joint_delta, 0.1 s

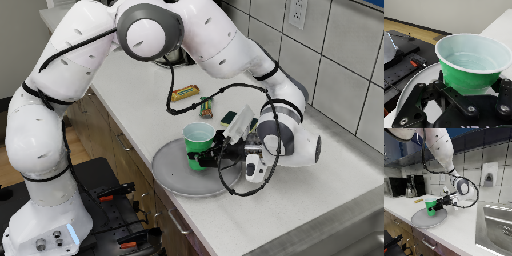R joints -11 37 -11 -108 36 75 11, 396 9 80, -56 77 -31, 80 60 2, 76. Camera -30 -799 818, 37 72 -59, 89 -46 -1

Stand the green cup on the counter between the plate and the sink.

R482492473518487458507501
